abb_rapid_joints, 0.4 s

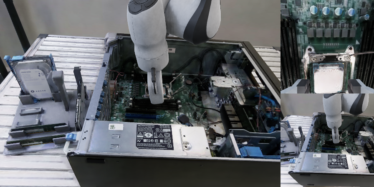R joints 14 15 15 -161 41 165 92, 272 152 47, -22 14 -97, -83 -54 11, 52. Camera 697 333 458, -62 -36 -70, -55 83 6
MoveAbsJ [14.1,14.6,15.5,-161.3,40.5,165.1,91.9], vmax, fine, tool0;
g_MoveTo 51.7;

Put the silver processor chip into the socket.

MoveAbsJ [33.1,7.6,-2.5,-164.2,3.9,166.6,129.4], vmax, fine, tool0;
g_MoveTo 52.5;
